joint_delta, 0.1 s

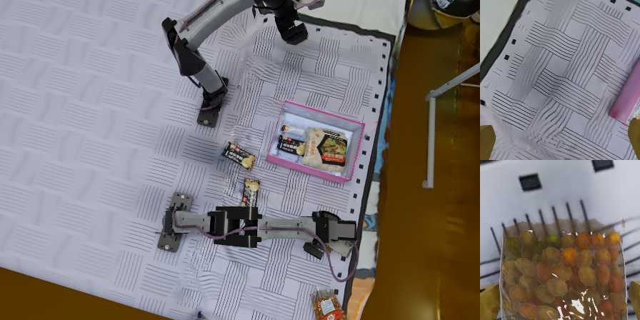R joints 13 131 101 -41 9 26, 502 -142 26, 34 -9 -94, -25 -97 0, 93. L joints 44 76 99 -82 7 11, 218 407 321, 44 26 -86, 51 -86 0, 94. Camera 215 -168 1097, -5 19 -98, 96 27 0

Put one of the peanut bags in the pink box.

R500506486511493498501
